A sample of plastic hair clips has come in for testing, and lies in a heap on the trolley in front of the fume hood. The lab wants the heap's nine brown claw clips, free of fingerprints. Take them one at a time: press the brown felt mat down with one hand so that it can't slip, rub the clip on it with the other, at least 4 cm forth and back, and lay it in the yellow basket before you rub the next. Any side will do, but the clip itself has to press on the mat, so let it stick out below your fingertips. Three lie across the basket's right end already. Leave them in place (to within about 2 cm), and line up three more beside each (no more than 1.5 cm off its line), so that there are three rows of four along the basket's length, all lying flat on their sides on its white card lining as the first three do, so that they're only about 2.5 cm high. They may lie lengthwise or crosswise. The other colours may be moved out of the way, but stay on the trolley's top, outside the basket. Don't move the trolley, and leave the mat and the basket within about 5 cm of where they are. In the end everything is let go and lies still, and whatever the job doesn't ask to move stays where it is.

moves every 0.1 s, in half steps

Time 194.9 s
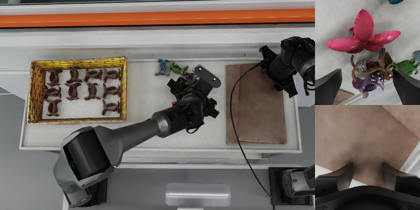C575 R568730330498600505454495588051 L510724319508587548419477555079

R507508477491496496500 L491518505
R505508478491496496500 L490514503498496501460
R507508477491496496500 L490514503498496501460
R507508477491496496500 L490514503498496501460
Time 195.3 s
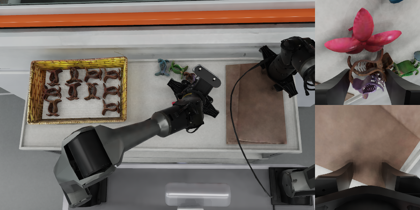C575 R568730330498600505454495588051 L510724320508587549419477554053

R507508477491496496500 L489514502498496501460
R507508477491496496500 L489512502497498502460
R507508477491496496500 L491512501497498502460
R507508477491496496500 L493512500
